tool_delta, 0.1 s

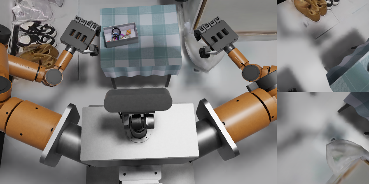R 323 1156 681, -8 99 8, -5 7 -100, 52, tips -94 -74 149, -106 -127 153, -80 -144 151, -37 -90 43, -19 -109 35. L -238 1142 693, 10 98 15, -16 -13 98, 60, tips -96 72 151, -110 134 154, -85 151 152, -37 90 42, -19 109 33. Camera 1279, -1 94 34, 100 1 0

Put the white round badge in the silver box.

R500500500500500500499t501500500i500499500r500500501l500500500 L539474505506504503499t500500500i500500500m499501500r500500500l500500500
